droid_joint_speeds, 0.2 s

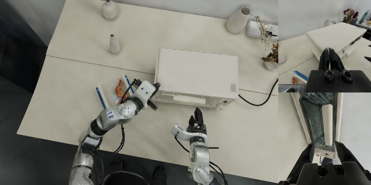R joints -30 -73 18 -43 -12 52 26, 340 -187 158, 91 11 -39, 40 -5 92, 49. L joints -74 24 -19 -3 -63 61 28, 407 -29 208, 79 -52 -32, -54 -84 2, 0. Camera 157 -8 928, 28 6 -96, 20 -98 0

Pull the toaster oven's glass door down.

[-0.51, 0.11, 0.54, 0.30, -0.33, -0.03, 0.04, 0.41, -0.15, -0.21, -0.25, 0.53, 0.34, -0.37, -0.25, 1.00]
